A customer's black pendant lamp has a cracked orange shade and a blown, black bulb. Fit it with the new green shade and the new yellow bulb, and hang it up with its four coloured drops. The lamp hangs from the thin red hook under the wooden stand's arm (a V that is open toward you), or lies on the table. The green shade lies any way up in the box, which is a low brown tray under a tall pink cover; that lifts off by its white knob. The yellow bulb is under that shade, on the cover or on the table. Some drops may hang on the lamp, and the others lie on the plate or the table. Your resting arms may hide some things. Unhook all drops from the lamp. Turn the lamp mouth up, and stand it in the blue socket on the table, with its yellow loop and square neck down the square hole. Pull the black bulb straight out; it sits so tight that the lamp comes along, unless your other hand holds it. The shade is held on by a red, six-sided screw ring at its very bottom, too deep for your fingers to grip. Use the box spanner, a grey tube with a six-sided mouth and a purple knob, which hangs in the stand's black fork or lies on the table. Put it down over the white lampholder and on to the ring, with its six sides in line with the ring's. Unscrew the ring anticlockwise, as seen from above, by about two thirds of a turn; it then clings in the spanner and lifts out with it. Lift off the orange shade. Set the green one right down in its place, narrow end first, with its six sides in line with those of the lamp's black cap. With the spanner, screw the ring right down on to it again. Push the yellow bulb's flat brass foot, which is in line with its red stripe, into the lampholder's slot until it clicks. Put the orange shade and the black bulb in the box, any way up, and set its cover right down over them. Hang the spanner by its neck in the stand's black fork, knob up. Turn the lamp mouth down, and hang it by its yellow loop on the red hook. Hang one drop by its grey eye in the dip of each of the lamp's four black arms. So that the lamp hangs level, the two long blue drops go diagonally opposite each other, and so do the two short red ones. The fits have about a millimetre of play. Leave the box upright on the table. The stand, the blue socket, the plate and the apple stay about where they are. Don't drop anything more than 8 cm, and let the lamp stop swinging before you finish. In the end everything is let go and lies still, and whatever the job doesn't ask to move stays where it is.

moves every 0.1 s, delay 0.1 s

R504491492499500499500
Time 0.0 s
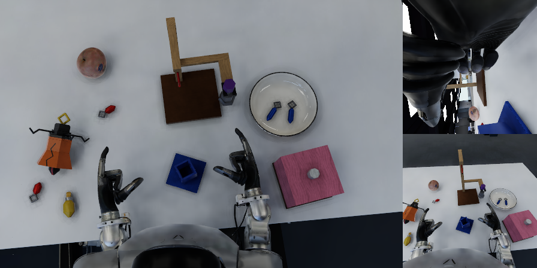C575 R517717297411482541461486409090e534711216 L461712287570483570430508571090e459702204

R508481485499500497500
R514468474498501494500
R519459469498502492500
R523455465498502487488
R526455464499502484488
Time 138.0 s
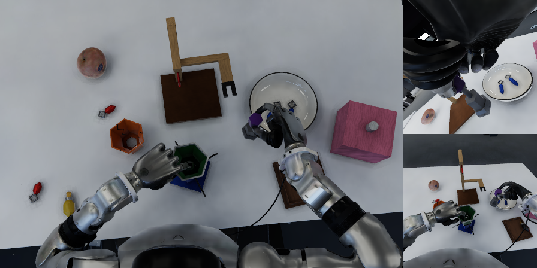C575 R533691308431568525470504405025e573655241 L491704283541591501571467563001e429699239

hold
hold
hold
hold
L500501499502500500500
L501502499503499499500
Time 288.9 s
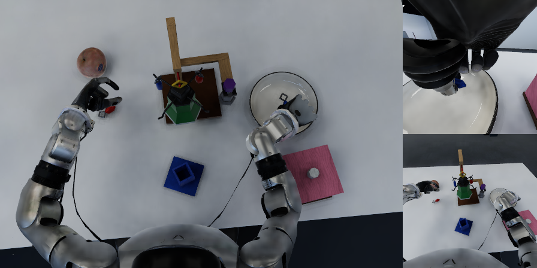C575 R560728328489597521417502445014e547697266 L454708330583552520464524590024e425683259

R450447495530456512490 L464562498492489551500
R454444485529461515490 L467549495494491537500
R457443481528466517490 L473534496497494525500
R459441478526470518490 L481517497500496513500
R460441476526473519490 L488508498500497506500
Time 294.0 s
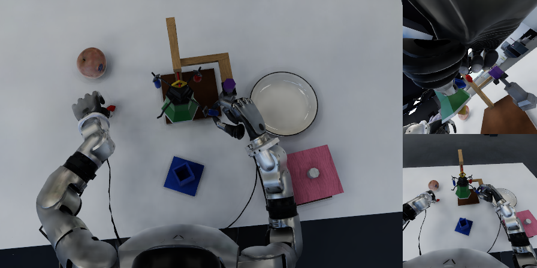C575 R511699315411539522502551414014e550708245 L441731330528594519443500582026e433686266

R501501500499500500511
R498494500503500502500
R498494500503500501500
R498495500
R498496500
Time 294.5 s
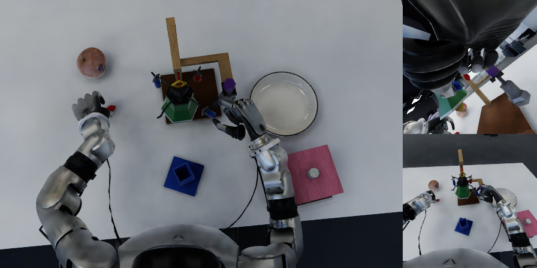C575 R511700315411541521502549413024e550708245 L441731330528594519443500582026e433686266

R499498500
hold
hold
hold
hold
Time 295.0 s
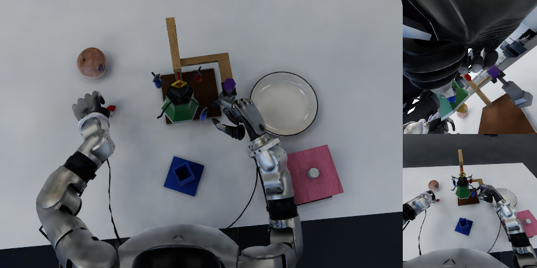C575 R511699315411541522502550413024e550708245 L441731330528594519443500582026e433686266

hold
hold
hold
hold
hold
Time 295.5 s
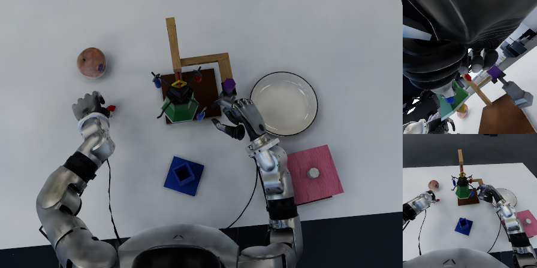C575 R511699315411541522502550413024e550708245 L441731330528594519443500582026e433686266

hold
hold
hold
hold
hold
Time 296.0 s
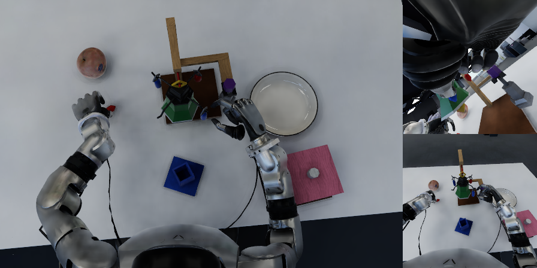C575 R511699315411541522502550413024e550708245 L441731330528594519443500582026e433686266

hold
hold
hold
hold
L503508502501501500500
L505516505501502499500
